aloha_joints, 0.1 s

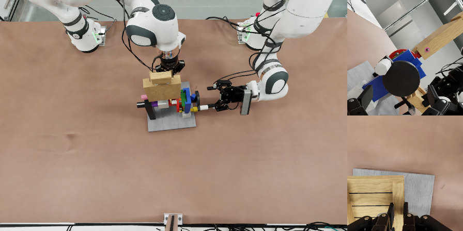R joints 6 34 57 -109 -34 126 -113, 337 3 161, 0 3 -100, -21 98 3, 18. L joints -27 29 13 -135 -111 92 105, 462 165 169, 11 -99 0, -56 -6 83, 89. Camera 827 30 932, -34 -2 -94, 0 100 -2
[-0.475, 0.499, 0.236, -2.348, -1.934, 1.597, 1.840, 1.00, 0.102, 0.590, 0.995, -1.903, -0.596, 2.199, -1.970, 0.20]

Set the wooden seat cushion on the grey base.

[-0.475, 0.499, 0.236, -2.348, -1.934, 1.597, 1.840, 1.00, 0.098, 0.587, 0.995, -1.906, -0.597, 2.200, -1.969, 0.00]
